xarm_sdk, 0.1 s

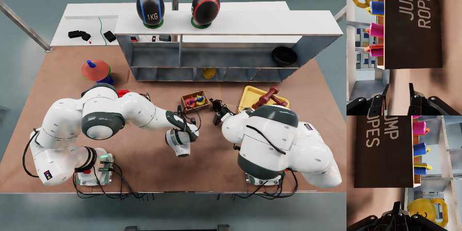R 405 -256 48, 84 50 -22, 21 6 97, 1. L 337 -18 51, 94 2 -34, -34 -10 -94, 34. Camera -46 20 935, 35 1 -94, 0 -100 -1
right.set_servo_cartesian([405.1, -256.2, 47.7, 102.5, -3.2, 120.3])
right.set_gripper_position(7)
left.set_servo_cartesian([336.7, -18.0, 51.1, -109.9, -4.7, -86.9])
left.set_gripper_position(330)

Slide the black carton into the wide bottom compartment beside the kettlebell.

right.set_servo_cartesian([404.1, -254.1, 48.6, 102.4, -3.2, 120.5])
right.set_gripper_position(0)
left.set_servo_cartesian([337.2, -21.0, 51.7, -109.7, -4.7, -86.9])
left.set_gripper_position(333)
